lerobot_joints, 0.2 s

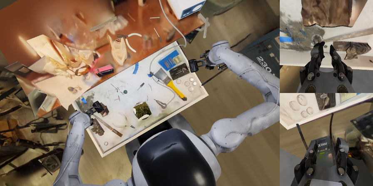R joints -18 2 9 -109 -30 -51 62, 294 -457 146, 0 0 -100, 96 -28 0, 60. L joints 50 -37 -30 -93 51 -43 -64, 346 308 14, 0 0 -100, -99 -15 0, 16. Camera 301 -20 1329, 2 -2 -100, -49 -87 0
{"right_j1.pos": -18.4, "right_j2.pos": 2.3, "right_j3.pos": 8.8, "right_j4.pos": -108.9, "right_j5.pos": -30.4, "right_j6.pos": -50.7, "right_j7.pos": 61.7, "right_grip.pos": 49, "left_j1.pos": 49.6, "left_j2.pos": -36.8, "left_j3.pos": -30.0, "left_j4.pos": -93.5, "left_j5.pos": 50.7, "left_j6.pos": -42.9, "left_j7.pos": -64.0, "left_grip.pos": 13}

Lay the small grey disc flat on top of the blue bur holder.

{"right_j1.pos": -18.4, "right_j2.pos": 2.3, "right_j3.pos": 8.8, "right_j4.pos": -108.9, "right_j5.pos": -30.4, "right_j6.pos": -50.7, "right_j7.pos": 61.7, "right_grip.pos": 50, "left_j1.pos": 48.2, "left_j2.pos": -36.3, "left_j3.pos": -28.4, "left_j4.pos": -93.7, "left_j5.pos": 50.3, "left_j6.pos": -42.4, "left_j7.pos": -63.6, "left_grip.pos": 15}
